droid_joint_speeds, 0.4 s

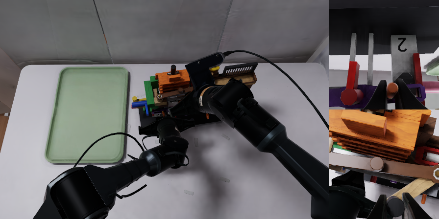R joints 37 98 -89 -12 56 20, 371 -64 257, 46 20 -87, 39 -92 0, 13. L joints -53 123 -79 64 46 72, 387 10 93, 70 10 -70, -14 99 0, 8. Camera 67 12 864, 41 -1 -91, -1 -100 0

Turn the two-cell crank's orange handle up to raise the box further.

[0.00, 0.00, 0.00, 0.00, 0.00, 0.00, 1.00, 0.03, -0.08, 0.11, -0.02, -0.04, 0.01, 0.95]
